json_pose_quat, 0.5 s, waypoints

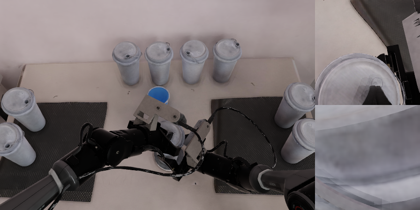R 320 -26 74, 51 77 -38, 83 -56 -3, 69. L 310 -24 178, 39 -55 -74, -62 -75 23, 0. Camera -2 -14 848, 52 2 -86, -1 -100 -3
{"right": {"position": [0.320, -0.026, 0.074], "rotation": [0.271, -0.736, -0.382, -0.488], "gripper": 0.069}, "left": {"position": [0.310, -0.024, 0.178], "rotation": [0.217, 0.891, -0.276, 0.287], "gripper": 0.000}}

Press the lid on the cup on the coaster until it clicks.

{"right": {"position": [0.318, -0.028, 0.070], "rotation": [0.267, -0.737, -0.386, -0.486], "gripper": 0.065}, "left": {"position": [0.312, -0.025, 0.157], "rotation": [0.215, 0.889, -0.280, 0.291]}}
